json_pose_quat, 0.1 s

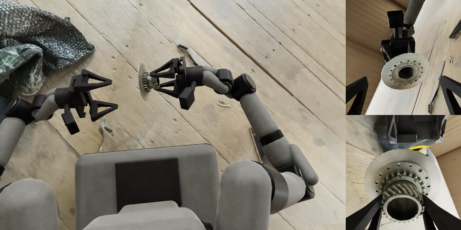R 374 -43 324, 2 97 -23, 54 18 82, 47. L 333 80 347, 0 -100 1, -49 -1 -87, 89. Camera 147 -33 971, 19 -8 -98, -8 -99 6
{"right": {"position": [0.374, -0.043, 0.324], "rotation": [0.165, -0.228, -0.751, -0.597], "gripper": 0.047}, "left": {"position": [0.333, 0.080, 0.347], "rotation": [0.178, 0.179, -0.682, 0.687], "gripper": 0.089}}

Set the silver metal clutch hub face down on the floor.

{"right": {"position": [0.370, -0.044, 0.292], "rotation": [0.144, -0.268, -0.795, -0.525], "gripper": 0.001}, "left": {"position": [0.326, 0.084, 0.344], "rotation": [0.183, 0.188, -0.682, 0.683], "gripper": 0.090}}
